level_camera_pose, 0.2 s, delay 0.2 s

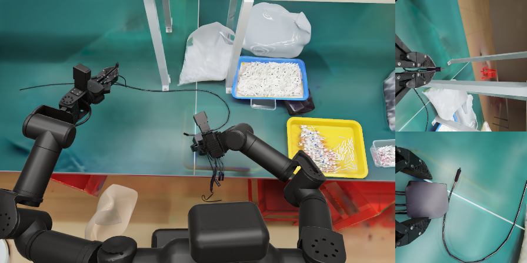R 49 1247 403, -15 94 31, 91 0 42, 79. L -286 955 576, 40 40 82, 89 4 -45, 8. Camera 1277, 1 94 34, 100 -1 0
R512812351485594531591500542079 L428739394540540582589504455008

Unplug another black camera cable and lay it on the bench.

R512812351485594531591500542060 L432743394542543580588504452000
